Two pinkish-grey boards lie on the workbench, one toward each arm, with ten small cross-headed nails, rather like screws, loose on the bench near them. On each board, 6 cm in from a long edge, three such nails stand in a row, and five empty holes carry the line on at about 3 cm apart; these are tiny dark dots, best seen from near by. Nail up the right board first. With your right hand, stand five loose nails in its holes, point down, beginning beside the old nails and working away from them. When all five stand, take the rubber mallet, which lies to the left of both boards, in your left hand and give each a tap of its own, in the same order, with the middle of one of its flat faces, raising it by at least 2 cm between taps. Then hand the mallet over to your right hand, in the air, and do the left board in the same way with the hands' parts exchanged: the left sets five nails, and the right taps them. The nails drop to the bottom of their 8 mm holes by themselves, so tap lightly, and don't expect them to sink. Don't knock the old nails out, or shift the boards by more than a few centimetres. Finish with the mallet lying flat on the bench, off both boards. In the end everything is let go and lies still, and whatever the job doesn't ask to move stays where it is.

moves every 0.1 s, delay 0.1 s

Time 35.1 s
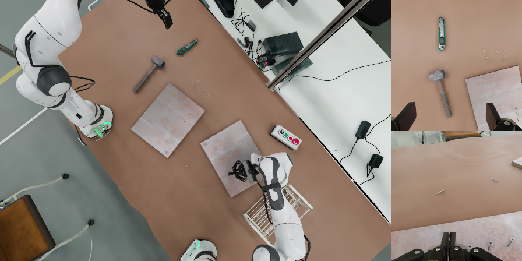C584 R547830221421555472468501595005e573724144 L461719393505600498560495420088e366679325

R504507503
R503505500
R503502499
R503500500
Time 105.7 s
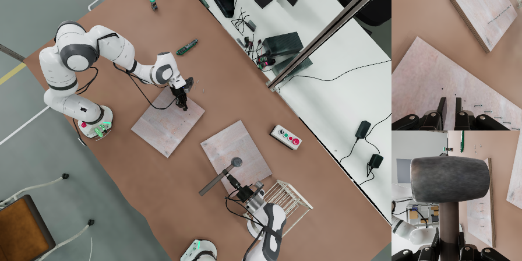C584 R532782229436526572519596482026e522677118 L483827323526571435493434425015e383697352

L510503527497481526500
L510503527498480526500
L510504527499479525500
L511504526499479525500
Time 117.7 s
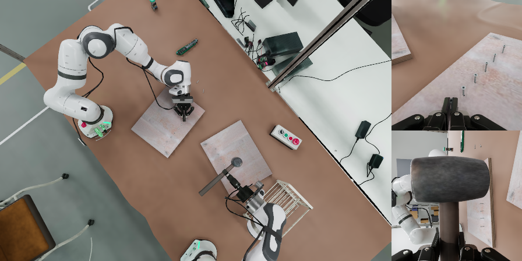C584 R532782229436526572519596482026e522677118 L479836302500554416400503502014e387723373

hold
L499494500
L499489500
L500481503502500499500
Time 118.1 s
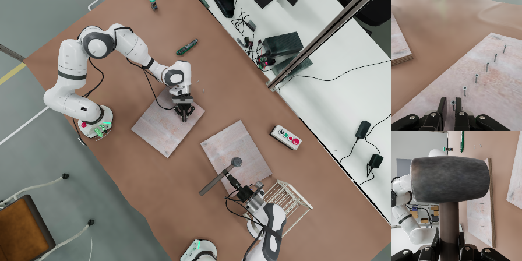C584 R532782229436526572519596482026e522677118 L480834302500554416400503502015e386721372

L500477507504500498500
L502482516510501495500
L505489524515502492500
L508496532521504489500
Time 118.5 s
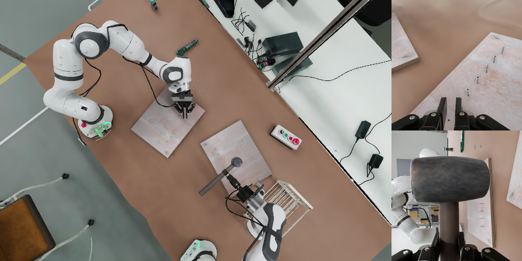C584 R532782229436526572519596482026e522677118 L482827309503565424401511505015e383712367

L509499536523505488500
L510502539525506489500
L510505538525506490500
L511506538525506490500
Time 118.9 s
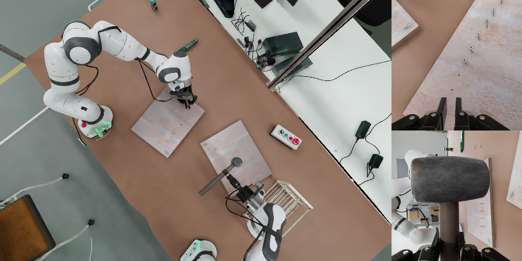C584 R532782229436526572519596482026e522677118 L487827325511587451405524520015e382701358

L510506538525507491500
L509506539526507492500
L511506540527507492500
L511507539527507493500
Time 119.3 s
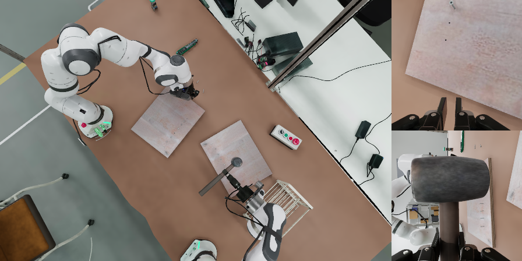C584 R532782229436526572519596482026e522677118 L492829342520597485412525541015e386695347

L511509539526507494500
L512509540527507495500
L512509541527506495500
L511511536524505496500
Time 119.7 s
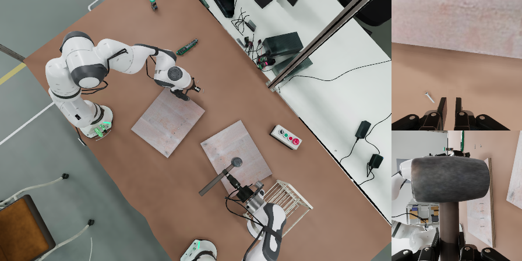C584 R532782229436526572519596482026e522677118 L497832358527594519419512558015e393695336

L511513531521505497500
L508518521514503498500
L506517513508501498500
L501514505e509510503
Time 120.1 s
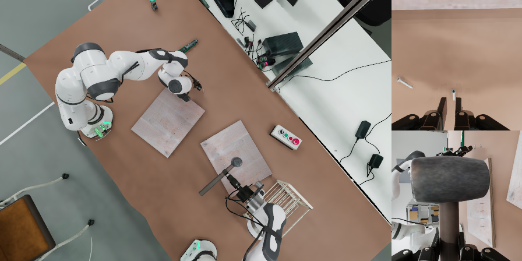C584 R532782229436526572519596482026e522677118 L500839367531587538423500563015e402700329

L500510504e505507505
L500505501
L501503500
L501502499
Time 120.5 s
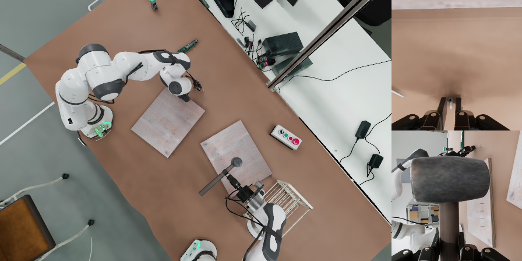C584 R532782229436526572519596482026e522677118 L500842368532587538423500563015e404702329

L500502501
L499503501
L500503500
L500503500
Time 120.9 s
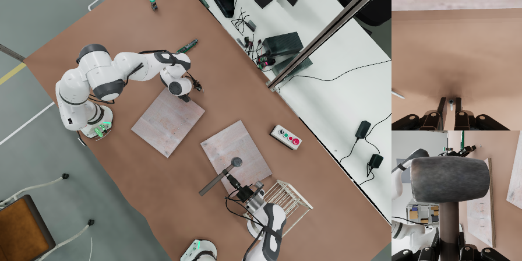C584 R532782229436526572519596482026e522677118 L500842368532587539423500563015e405703329

L500503500
L499503500
L499503500
L499503500
L499503500
L499503500
L499503500
L499501500
L499500500
L499500500500500501484
L499501500500500501484
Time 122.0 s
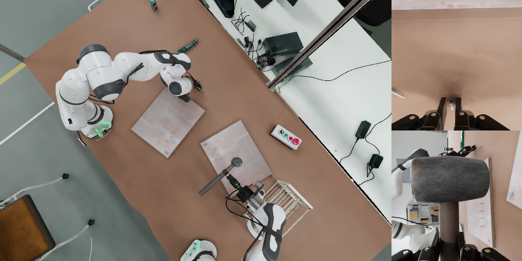C584 R532782229436526572519596482026e522677118 L500842368532587539423500563013e405703329

L499501500500500500487
L499500500500500500495
L499500500500500500495
L499500500500500500495
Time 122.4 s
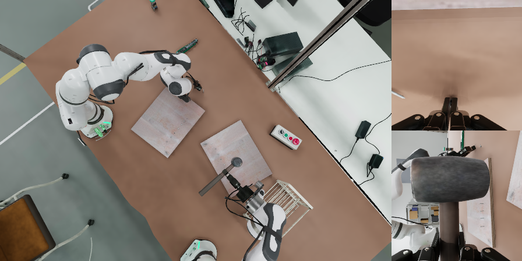C584 R532782229436526572519596482026e522677118 L500842368532587539423500563005e404703329

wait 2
L499494500
L499488499499500500495
L498480491494499503495
L496477484489498505495
